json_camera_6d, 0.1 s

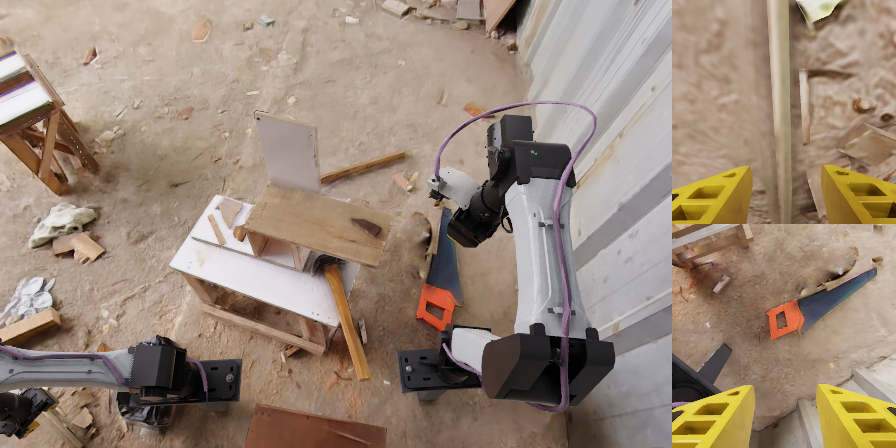R 235 3 731, -8 32 94, 62 -72 30, 35. L -711 464 977, 1 54 84, 56 -70 44, 39. Camera 1132, 0 -53 -85
{"right": {"position": [0.235, 0.003, 0.731], "rotation": [-0.777, -0.615, 0.137, 0.624, -0.722, 0.299], "gripper": 0.035}, "left": {"position": [-0.711, 0.464, 0.977], "rotation": [-0.829, -0.468, 0.306, 0.560, -0.702, 0.441], "gripper": 0.039}}

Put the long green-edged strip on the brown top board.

{"right": {"position": [0.235, 0.003, 0.731], "rotation": [-0.777, -0.615, 0.135, 0.623, -0.723, 0.299], "gripper": 0.035}, "left": {"position": [-0.714, 0.473, 0.989], "rotation": [-0.825, -0.477, 0.302, 0.564, -0.697, 0.442], "gripper": 0.037}}
